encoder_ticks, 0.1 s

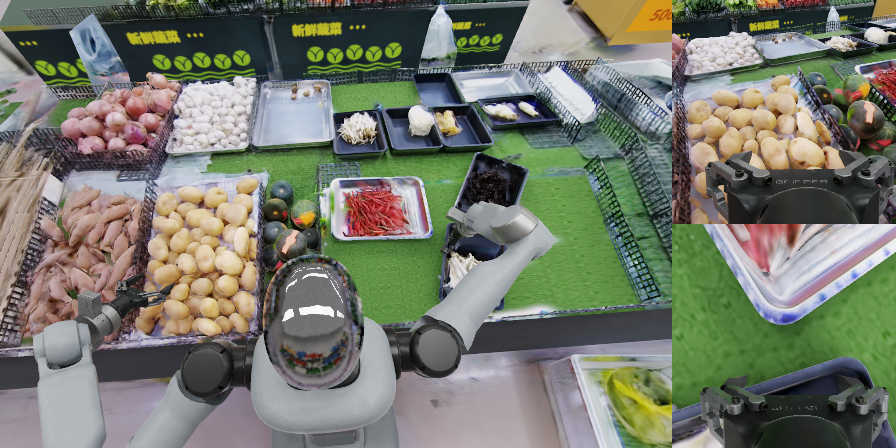R joints -146 -43 46 64 73 -2 -30, 519 -507 -30, 24 11 -97, 81 -57 14, 102. L joints 142 -53 -113 -121 -53 35 51, 297 474 285, 76 -29 -58, -35 -94 1, 102. Camera -145 -23 1237, 53 -3 -85, -7 -100 -1
391,1557,2570,2775,2879,2023,1706,102,3669,1440,757,675,1446,2444,2633,102

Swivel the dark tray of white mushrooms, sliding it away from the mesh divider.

394,1560,2571,2780,2892,2011,1711,102,3669,1440,757,675,1446,2444,2633,102
